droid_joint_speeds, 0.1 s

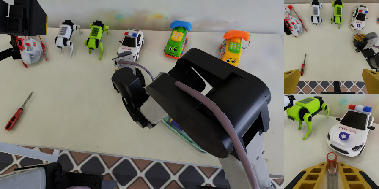R joints 49 129 54 52 26 9, 389 115 29, 87 35 -35, 38 -92 1, 13. L joints 13 78 97 -83 7 10, 276 274 313, 45 -1 -89, 1 -100 2, 94. Camera 36 -1 545, 44 7 -89, 9 -100 -4

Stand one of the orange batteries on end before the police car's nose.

[0.00, -0.01, 0.00, 0.00, 0.00, 0.00, 1.00, 0.00, 0.00, 0.00, 0.00, 0.00, 0.00, 0.00]
